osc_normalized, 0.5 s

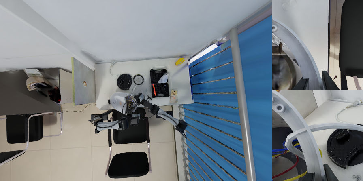R 241 -47 243, 52 79 -33, 72 -62 -32, 9. L 82 -8 237, 24 -16 -96, -97 -5 -24, 14. Camera 249 -73 1207, 5 1 -100, -4 -100 -1

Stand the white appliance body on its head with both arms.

[-0.002, -0.028, 0.066, -0.027, -0.042, -0.016, 1.00, -0.008, -0.021, 0.033, -0.034, 0.012, 0.000, 1.00]
